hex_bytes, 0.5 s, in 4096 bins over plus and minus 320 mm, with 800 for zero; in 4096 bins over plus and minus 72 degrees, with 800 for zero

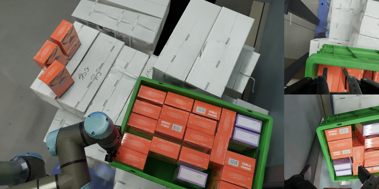R 365 841 -50, 23 88 41, -87 -1 50, 88. L -97 1015 163, 9 99 -4, 21 2 98, 30. Camera 1271, 0 93 36, 100 0 0

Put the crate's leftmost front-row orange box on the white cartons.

8008008008008008000007107958A286588D890A78
